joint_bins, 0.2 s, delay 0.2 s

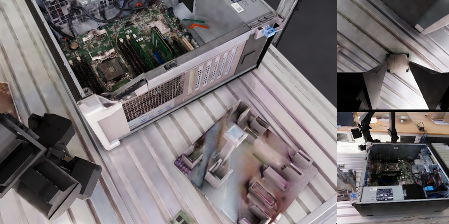R joints -38 96 49 -47 -11 -104, 212 -124 22, 7 20 -98, 91 -42 -2, 50. Camera 411 -284 554, 3 45 -89, 100 -7 0

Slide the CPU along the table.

125 108 109 136 127 173 134
